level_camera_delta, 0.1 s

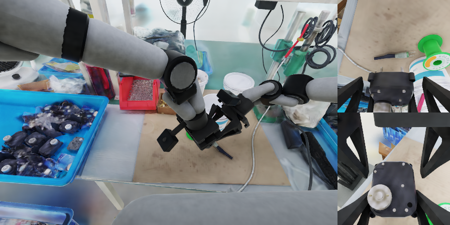R 128 400 310, -72 57 -40, -48 1 88, 52. L 93 396 292, 30 94 17, -48 0 88, 73. Base. Camera 546, -1 72 70, 100 1 0

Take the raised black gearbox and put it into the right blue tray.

R503500501500499500459 L501498495499500499502 B500500500
